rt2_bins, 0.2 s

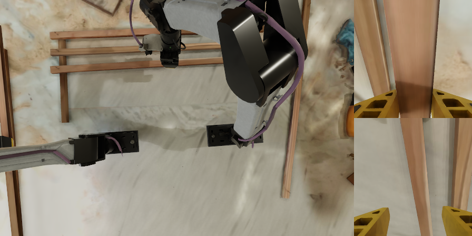R 317 -13 110, 0 0 -100, 99 -12 0, 52. L 23 651 74, 0 -3 -100, 5 -100 3, 28. Camera 57 -1 674, 3 -3 -100, -7 -100 3

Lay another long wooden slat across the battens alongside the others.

0 119 83 126 127 129 96 113 128 128 120 127 128 128 255
